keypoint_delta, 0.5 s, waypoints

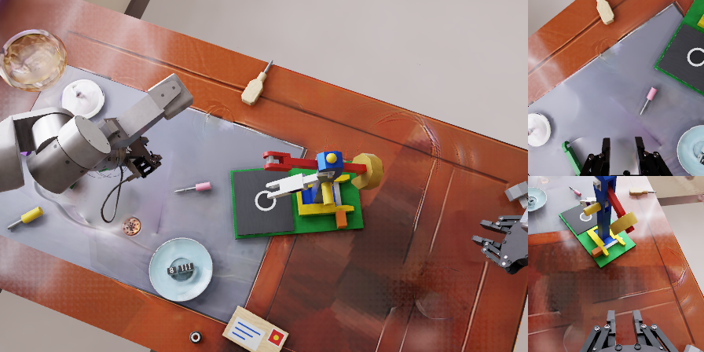R 340 882 193, -58 70 42, 53 -7 85, 20. L -191 905 338, 21 92 33, 61 15 -78, 29. Camera 1093, 0 95 31, 100 0 0

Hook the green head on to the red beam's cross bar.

R500500500502499504498500497 L347606563487504499466518460
